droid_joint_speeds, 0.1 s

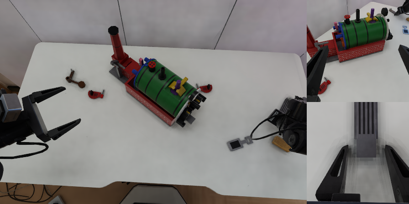R joints -13 136 -40 -44 -14 17, 402 -468 13, 54 -38 -75, -58 -82 0, 50. L joints 10 96 -23 -56 -65 15, 320 230 276, 55 -82 -14, -83 -56 -1, 97. Camera 146 11 729, 39 1 -92, 4 -100 0

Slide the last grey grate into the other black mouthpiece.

[0.00, 0.01, 0.03, -0.08, 0.01, 0.04, 0.89, 0.00, 0.00, 0.00, 0.00, 0.00, 0.00, 0.00]
